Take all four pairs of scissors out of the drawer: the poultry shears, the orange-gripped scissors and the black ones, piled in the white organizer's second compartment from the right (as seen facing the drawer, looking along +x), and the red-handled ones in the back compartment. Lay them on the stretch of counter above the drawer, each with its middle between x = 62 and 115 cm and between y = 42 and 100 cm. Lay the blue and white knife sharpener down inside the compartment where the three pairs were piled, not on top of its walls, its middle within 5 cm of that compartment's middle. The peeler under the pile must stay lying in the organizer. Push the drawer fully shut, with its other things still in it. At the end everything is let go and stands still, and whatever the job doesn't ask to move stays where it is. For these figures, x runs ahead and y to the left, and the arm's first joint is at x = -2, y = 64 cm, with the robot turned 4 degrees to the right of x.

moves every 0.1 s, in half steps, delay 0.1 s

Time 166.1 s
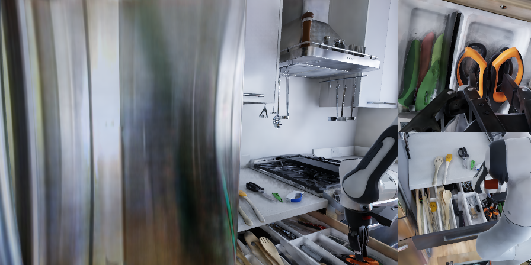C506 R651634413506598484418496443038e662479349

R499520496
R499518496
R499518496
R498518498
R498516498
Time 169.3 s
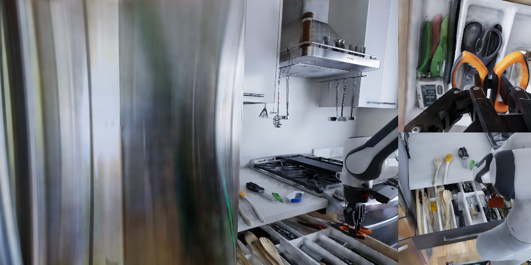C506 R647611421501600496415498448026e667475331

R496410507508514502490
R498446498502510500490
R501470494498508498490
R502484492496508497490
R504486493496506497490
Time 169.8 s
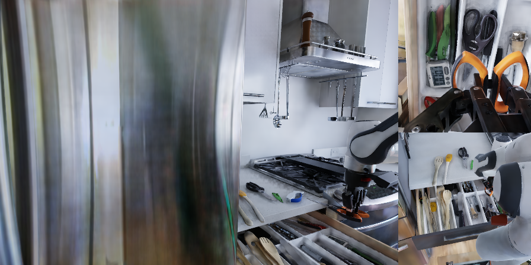C506 R646599424498600502412499452026e670474320

R504486493496506497490
R503486496
R502486498
R502488500
R504492501
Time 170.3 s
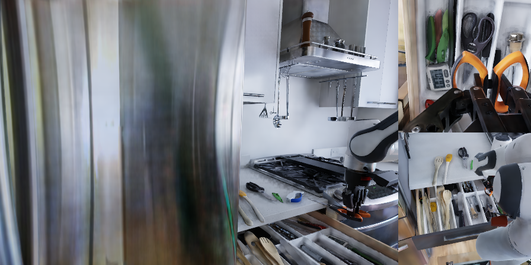C506 R646598422499600501411499454026e670474320

R504498501
R504502501
R502504500
hold
hold
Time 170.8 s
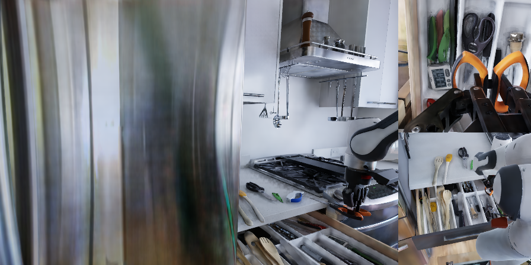C506 R646597423499600501411500454026e670474319

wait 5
R490504529
R482502558
R479502563
R473502582502502502490
R469504594
R462504605504504503490
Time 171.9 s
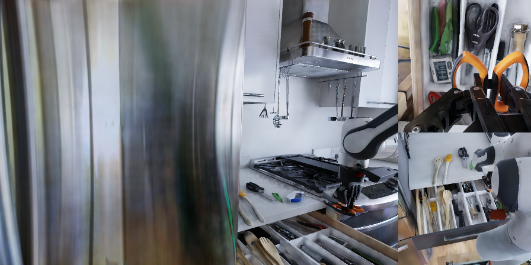C506 R645596429500600501411500454026e668474325

R466506585
R464508589
R461508592
R456504603503502505490
R462504584
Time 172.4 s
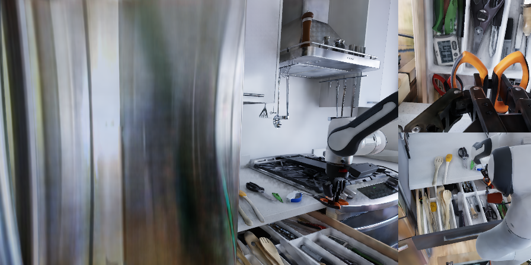C506 R641596444500600503410501456026e665476338

R460506586
R459506590501504504490
R455504599503504505490
R462504578
R461506580
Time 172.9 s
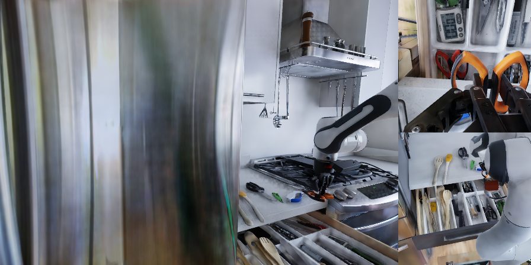C506 R636596458500600506410502457026e661479349

R460506584
R456504595499502506490
R462504576
R461506580499502504490
R460506586499502504490
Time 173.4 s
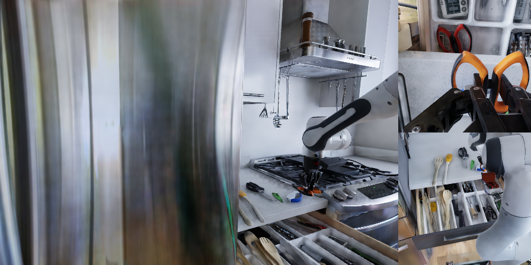C506 R632596472499600507410502457026e658484360

R456504595
R462504578
R461508582499504504490
R460508588
R456506597501504504490
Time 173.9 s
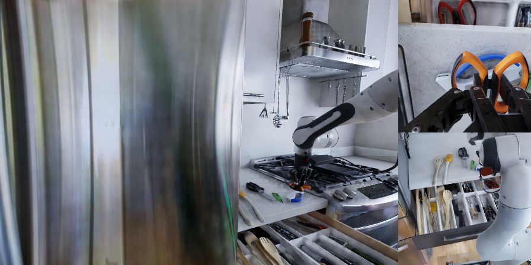C506 R628596485499600508409502458026e656490370

R462506578
R459510581
R458512585
R453510599501502504490
R459510579
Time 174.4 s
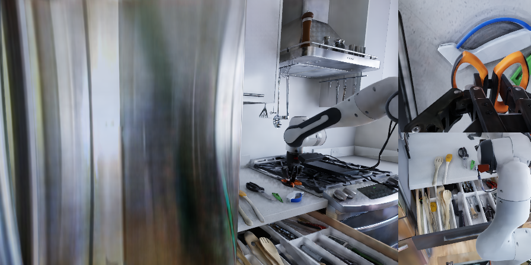C506 R623596499499600510408503460026e653499379

R460528576
R462542568
R460548565
R461548559
R466546548
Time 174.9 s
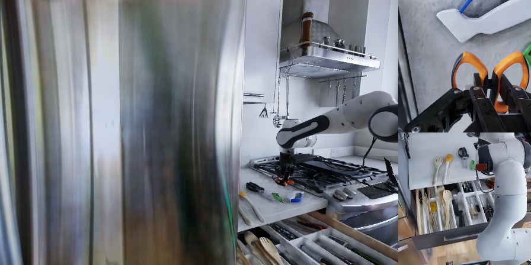C506 R620601510498599510408503461026e650510388

R470540535
R474534525
R476528518
R477522512
R478522508
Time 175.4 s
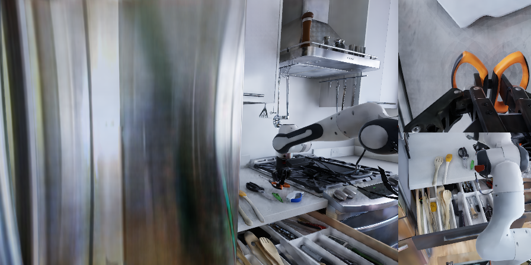C506 R618607515498599511408503461026e649519393

R480522506
R481524504
R481520504
R481516504
R480510506
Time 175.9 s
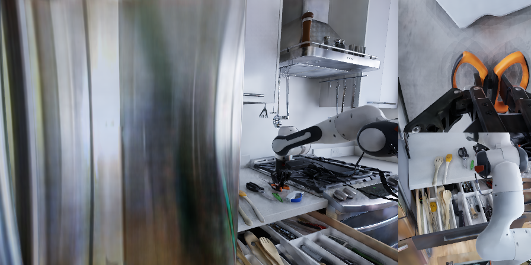C506 R618610515499600510408502461026e649521394

R480508506501500504514
R480506506501500504510
R481506504501500504510
R485508505
R491508504
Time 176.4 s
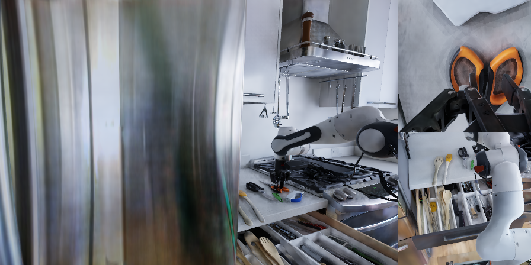C506 R616610515497599510408501461036e648522394

R497508504
R501506504
R502502502
hold
hold
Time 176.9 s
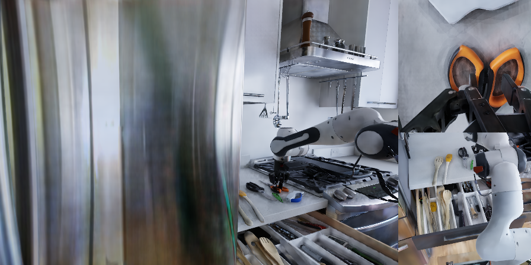C506 R615611516497599510408501461036e648523394

hold
hold
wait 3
R503470495
R504438493
R513428466498500502500
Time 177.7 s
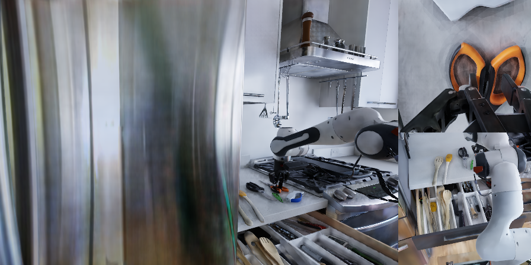C506 R615610517497599511408501461036e648522394

R523426435495500503500
R529440418491500502500
R536464395489500504500
R540482382489500504500
R544496372489500504500
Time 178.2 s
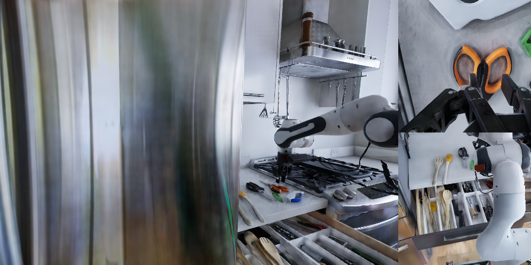C506 R618600511495599511408499461036e650512389

R536500395491500504500
R534498393493500505500
R533496390495500505500
R537496381495500505500
R528494402495500505500
